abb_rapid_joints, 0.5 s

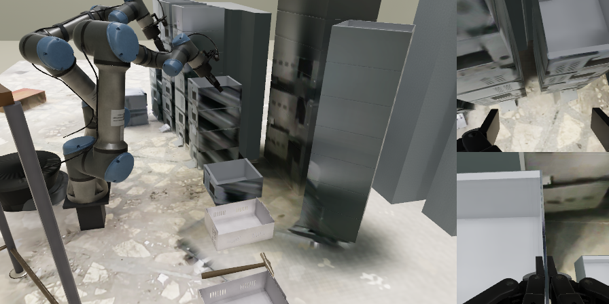R joints -39 -102 -99 -39 64 37, 610 108 443, 63 8 -77, 11 -99 -2, 5. L joints -46 -53 -112 -84 71 41, 374 307 565, 49 1 -87, -2 -100 -2, 88. Camera 244 -1444 910, 23 86 -45, 97 -24 3
T_ROB_R: MoveAbsJ [-38.6,-101.6,-98.5,-38.6,63.7,36.7], vmax, fine, tool0;
T_ROB_R: g_MoveTo 4.5;
T_ROB_L: MoveAbsJ [-45.7,-52.7,-111.5,-83.5,70.5,40.8], vmax, fine, tool0;
T_ROB_L: g_MoveTo 87.6;

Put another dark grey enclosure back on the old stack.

T_ROB_R: MoveAbsJ [-37.2,-97.9,-97.5,-44.1,63.0,37.9], vmax, fine, tool0;
T_ROB_R: g_MoveTo 47.8;
